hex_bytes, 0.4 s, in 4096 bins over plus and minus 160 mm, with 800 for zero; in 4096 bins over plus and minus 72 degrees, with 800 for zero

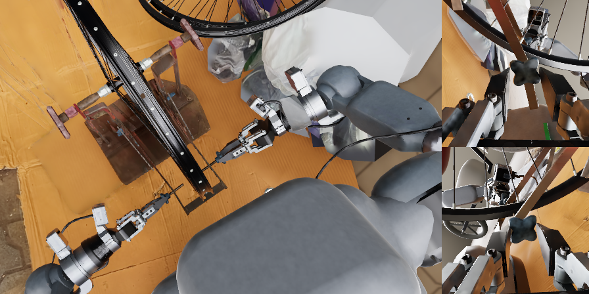R 4 1218 176, -86 14 -50, -16 85 50, 27. L -128 1218 80, 78 4 62, 20 -96 -19, 29. Camera 1428, 0 99 16, 100 0 0

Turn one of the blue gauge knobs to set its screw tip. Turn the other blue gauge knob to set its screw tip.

7F77FB802803804948D628038057FE7FE804CFED1D
